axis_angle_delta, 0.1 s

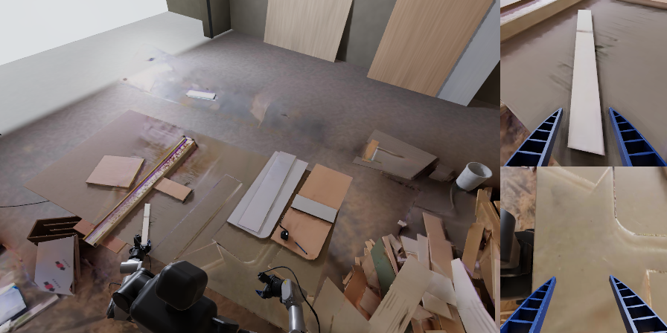R 350 -230 117, 6 64 -77, 100 -9 1, 72. L 279 626 12, 67 51 -53, 61 -80 0, 61. Camera -96 -379 1641, 61 30 -74, 44 -90 0

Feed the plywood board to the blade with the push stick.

right position: 0.0 0.0 0.0; rotation: -0.23 0.01 -0.97 0.1; gripper: 7.1
left position: 0.0 0.0 0.0; rotation: -0.92 0.37 0.13 0.1; gripper: 6.6
